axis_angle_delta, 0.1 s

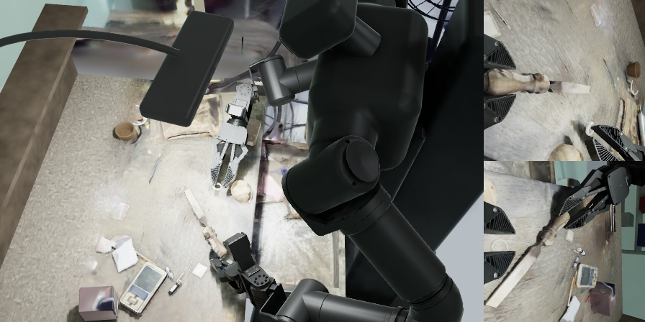R 271 3 60, 1 88 -48, 100 1 5, 21. L 212 174 23, 62 -54 -57, -66 -75 0, 32. Camera 25 648 1174, 15 -54 -83, -96 -28 1

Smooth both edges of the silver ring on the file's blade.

right position: 0.5 3.6 -0.1; rotation: 0.14 -0.14 0.98 5.6; gripper: 0.0
left position: 0.0 0.0 0.0; rotation: 0.78 0.58 -0.23 0.1; gripper: 0.0
